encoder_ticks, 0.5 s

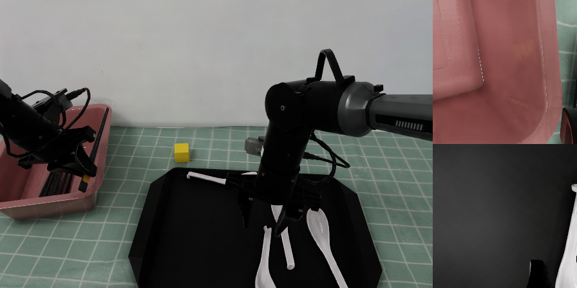R joints 31 120 -90 10 66 41, 317 -45 84, -11 13 -99, -23 -97 -10, 46. L joints 10 108 -81 -29 61 18, 407 264 122, 18 -41 -89, 2 -91 42, 5. Camera 8 30 529, 75 0 -66, -1 -100 -1
2404,3418,1023,2164,2797,2515,46,2162,3278,1122,1714,2738,2256,5

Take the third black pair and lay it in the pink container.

2404,3422,1016,2151,2813,2529,47,2206,3364,1007,1791,2771,2232,0
